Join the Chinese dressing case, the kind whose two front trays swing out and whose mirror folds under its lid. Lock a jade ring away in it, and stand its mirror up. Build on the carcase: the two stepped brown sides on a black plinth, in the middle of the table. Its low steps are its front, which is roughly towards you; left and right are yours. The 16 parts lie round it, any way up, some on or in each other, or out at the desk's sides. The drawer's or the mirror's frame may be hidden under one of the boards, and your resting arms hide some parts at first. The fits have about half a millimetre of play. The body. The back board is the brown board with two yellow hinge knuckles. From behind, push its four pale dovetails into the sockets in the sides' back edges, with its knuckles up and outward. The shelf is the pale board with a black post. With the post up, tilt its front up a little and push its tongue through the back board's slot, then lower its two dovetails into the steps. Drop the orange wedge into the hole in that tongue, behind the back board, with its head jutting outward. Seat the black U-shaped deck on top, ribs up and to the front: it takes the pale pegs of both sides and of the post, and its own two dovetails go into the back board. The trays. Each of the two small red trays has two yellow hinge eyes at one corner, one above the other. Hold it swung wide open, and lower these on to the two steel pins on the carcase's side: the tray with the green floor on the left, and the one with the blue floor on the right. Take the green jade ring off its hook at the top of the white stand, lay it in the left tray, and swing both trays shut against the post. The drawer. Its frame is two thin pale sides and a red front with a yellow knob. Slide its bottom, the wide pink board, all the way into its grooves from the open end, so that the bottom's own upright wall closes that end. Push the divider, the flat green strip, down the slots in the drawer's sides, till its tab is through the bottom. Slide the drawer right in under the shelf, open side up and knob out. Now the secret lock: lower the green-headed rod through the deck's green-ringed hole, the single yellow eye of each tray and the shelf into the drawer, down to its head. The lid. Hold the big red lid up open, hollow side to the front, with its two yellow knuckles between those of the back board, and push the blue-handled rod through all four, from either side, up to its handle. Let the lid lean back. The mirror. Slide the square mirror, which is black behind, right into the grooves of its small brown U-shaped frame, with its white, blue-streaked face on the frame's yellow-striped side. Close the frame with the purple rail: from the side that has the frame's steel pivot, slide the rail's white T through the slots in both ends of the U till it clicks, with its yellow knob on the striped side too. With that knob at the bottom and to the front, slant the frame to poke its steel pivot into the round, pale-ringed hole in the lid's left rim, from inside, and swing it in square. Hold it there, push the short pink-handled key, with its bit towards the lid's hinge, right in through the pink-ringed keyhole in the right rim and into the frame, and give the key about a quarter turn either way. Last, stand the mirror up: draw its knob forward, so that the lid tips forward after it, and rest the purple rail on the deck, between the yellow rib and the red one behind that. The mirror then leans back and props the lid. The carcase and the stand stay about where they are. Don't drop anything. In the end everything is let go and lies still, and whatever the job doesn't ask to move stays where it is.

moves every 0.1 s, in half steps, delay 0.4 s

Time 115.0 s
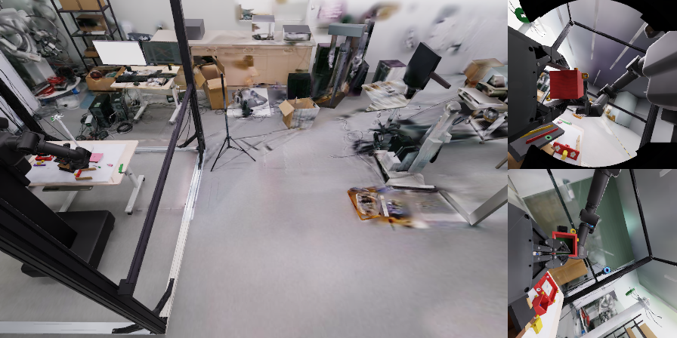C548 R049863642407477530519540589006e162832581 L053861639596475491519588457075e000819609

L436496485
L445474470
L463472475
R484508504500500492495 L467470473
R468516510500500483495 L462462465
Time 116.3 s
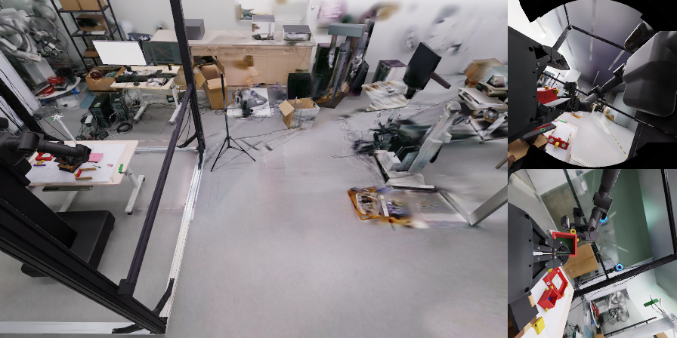C548 R038871646405501530528536589005e163828589 L028849624596475491519588457075e000807595

R489530511500498463495
R487530510500496463495
R487528510498496465495e485490530
R484526510498498465495e475496531
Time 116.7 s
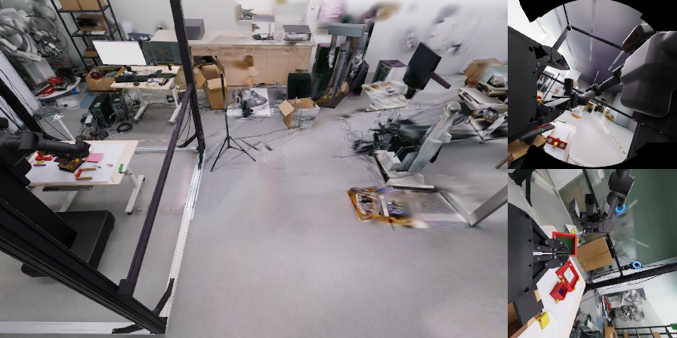C548 R036878648407523529535531588005e163824594 L028849624596475491519588457075e000806594

R484524513498498465495
R483524514500498466495
R483524517500498466495
R484528513498498465495
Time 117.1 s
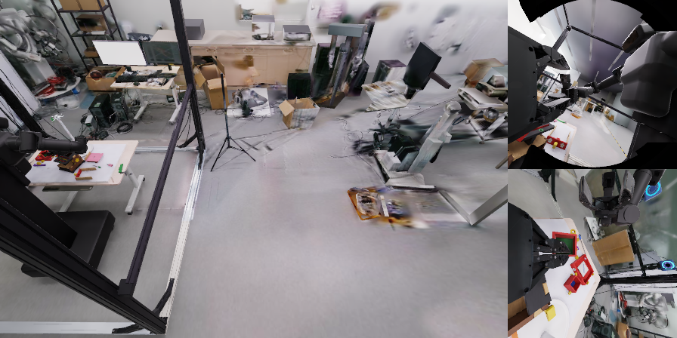C548 R034887649417549527542522588005e160821601 L028849624596475491519588457075e000806594

R486526514498498467495
R486520511499498473495
R492516511500498477496
R494508509500498489496
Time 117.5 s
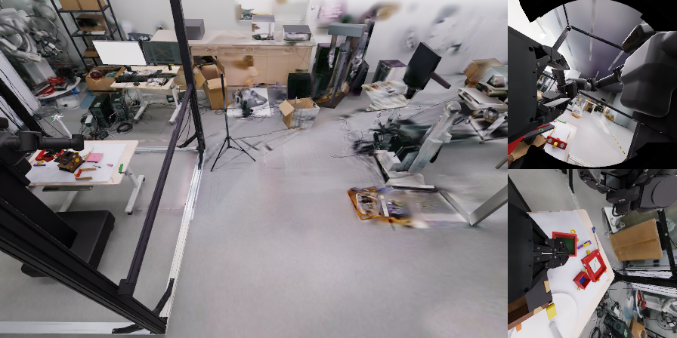C548 R032895651435572524545511589005e150820611 L028849624596475491519588457075e000806594

R494506509500500492496e476506504
R497512506499500487496e470508507
R492510503499500487496
R493512504499500487496
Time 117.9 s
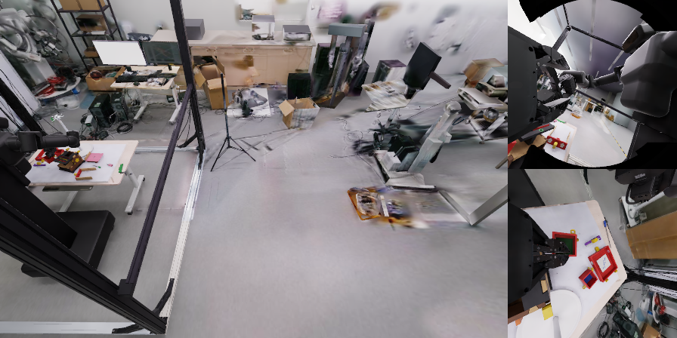C548 R030897652444579523545506589005e141819616 L028849624596475491519588457075e000806594

R494512509500500486496
R496506507501500490496
R497500503
hold
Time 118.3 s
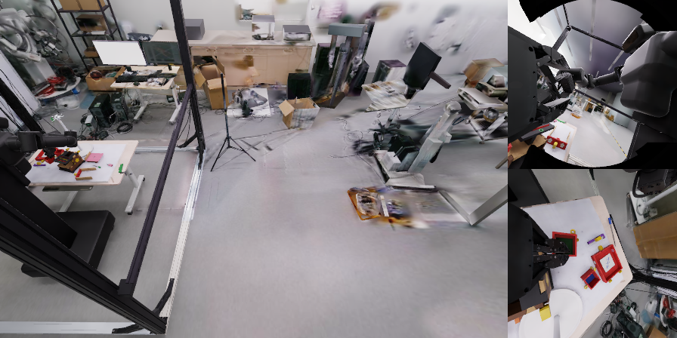C548 R030901653452585522545502589005e135820618 L028849624596475491519588457075e000806594

hold
hold
R511500503
R518500501
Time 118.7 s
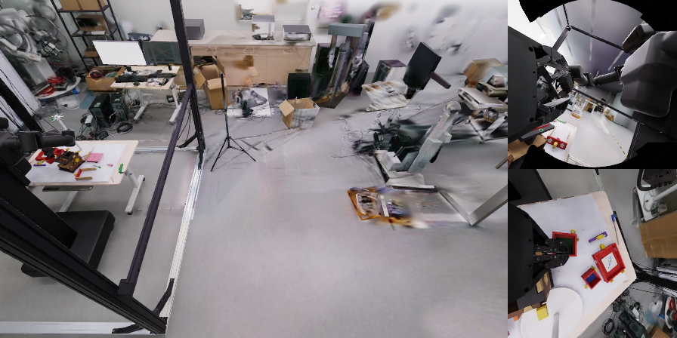C548 R029901654455587523545500589005e132819619 L028849624596475491519588457075e000806594

R520500503
R510498501
R508498503
R511498500
R516498501
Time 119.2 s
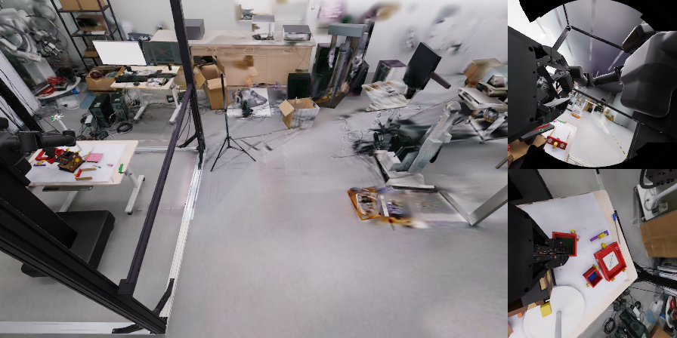C548 R032901654456587523545500589005e134819619 L028849624596475491519588457075e000806594

R514498500499500499496
R507498501
hold
hold
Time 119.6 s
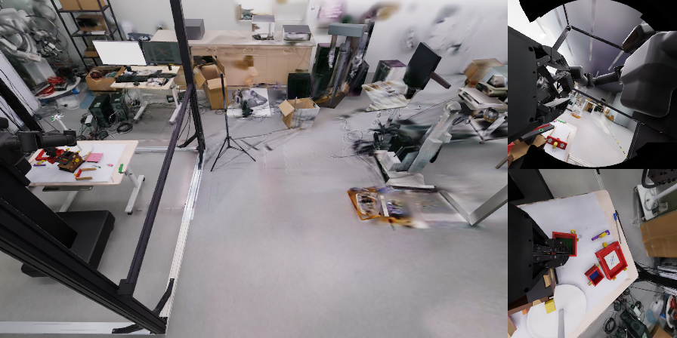C548 R035901654456587523545500589005e135818618 L028849624596475491519588457075e000806594

hold
hold
hold
hold
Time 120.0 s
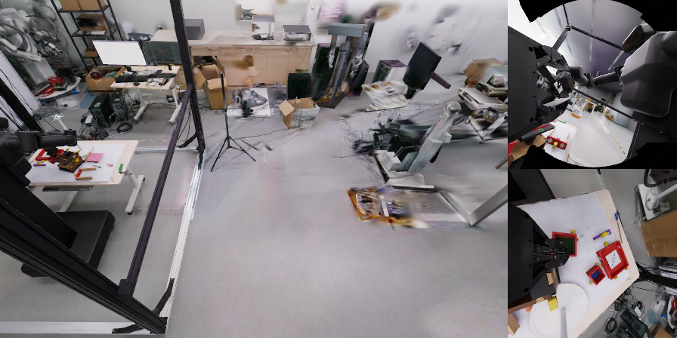C548 R035901654456587522545500589005e136818618 L028849624596475491519588457075e000806594

R500504500
R500508500
R501512501
R501516499
R501512496
R501508499
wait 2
